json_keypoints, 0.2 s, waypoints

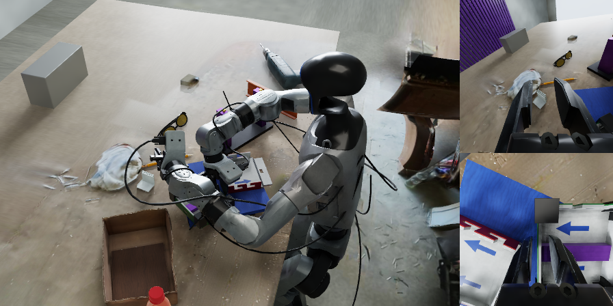R 249 95 87, -27 18 -95, 49 87 3, 19. L 406 119 213, 68 -70 -21, -73 -63 -25, 25. Camera -112 938 1047, 28 -70 -66, -93 -38 0
{"right": {"points": [281.5, 73.4, 201.0, 239.6, 77.6, 86.9, 258.8, 111.9, 87.9]}, "left": {"points": [324.1, 203.1, 238.5, 389.5, 104.9, 207.3, 422.0, 133.1, 218.4]}}

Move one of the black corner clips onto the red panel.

{"right": {"points": [288.8, 65.3, 227.2, 246.0, 78.8, 114.2, 267.1, 112.5, 117.2]}, "left": {"points": [324.1, 203.1, 238.3, 389.6, 105.0, 207.4, 421.8, 132.9, 218.4]}}
